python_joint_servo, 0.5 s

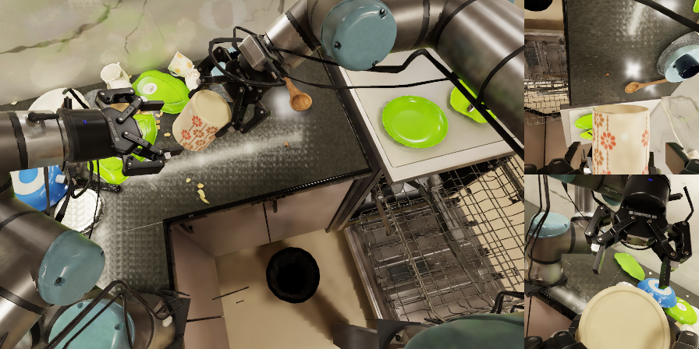R joints 104 -81 95 -81 -34 38, 385 155 328, -41 75 -52, 69 63 37, 79. L joints 70 -130 143 -153 -113 35, 350 208 338, 53 -61 -59, 83 50 24, 88. Camera 77 -10 771, 41 10 -91, 11 -99 -6
right.servo_j([1.816, -1.407, 1.652, -1.421, -0.598, 0.663])
right.gripper.move(0.079)
left.servo_j([1.224, -2.265, 2.491, -2.665, -1.974, 0.617])
left.gripper.move(0.088)

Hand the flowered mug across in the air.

right.servo_j([1.898, -1.448, 1.638, -1.482, -0.571, 0.802])
right.gripper.move(0.039)
left.servo_j([1.219, -2.266, 2.493, -2.666, -1.972, 0.614])
